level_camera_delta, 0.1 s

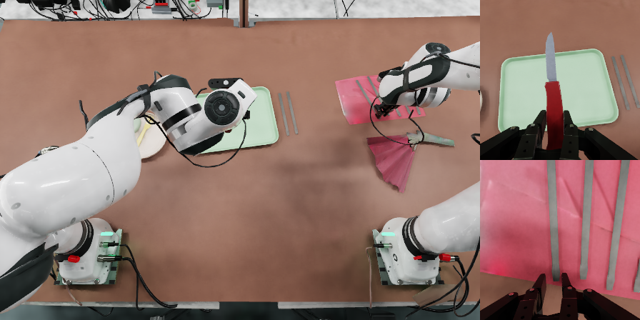R 551 997 574, 0 100 -1, 94 0 35, 25. L -44 806 458, -1 89 46, 100 0 1, 27. Camera 1028, -1 93 36, 100 1 0

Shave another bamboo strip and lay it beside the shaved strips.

R500513507501502500499 L500500500500500500473
